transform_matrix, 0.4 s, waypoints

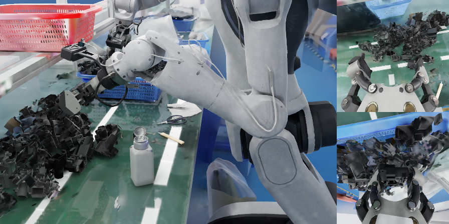R 519 -403 175, 18 1 -98, 98 -13 18, 76. L 457 251 226, 81 -10 -58, -15 -99 -3, 121. Camera 77 1125 574, 14 -91 -38, -99 -15 0
right matrix: 0.126 0.976 0.179 0.519 0.992 -0.129 0.005 -0.403 0.028 0.176 -0.984 0.175; gripper: 0.076
left matrix: 0.568 -0.147 0.810 0.457 -0.110 -0.989 -0.102 0.251 0.815 -0.031 -0.578 0.226; gripper: 0.121

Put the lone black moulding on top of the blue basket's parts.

right matrix: 0.134 0.975 0.176 0.519 0.991 -0.135 -0.003 -0.404 0.021 0.175 -0.984 0.165; gripper: 0.093
